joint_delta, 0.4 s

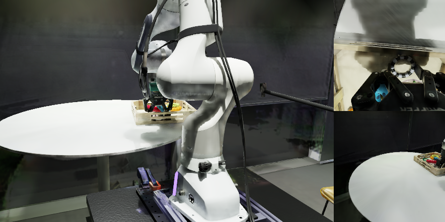R joints -6 20 -3 -123 -1 143 0, 566 -89 14, 0 1 -100, 12 99 0, 60. Camera -641 381 359, 89 -38 -23, -39 -92 0

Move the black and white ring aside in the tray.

R503481497500499480499515
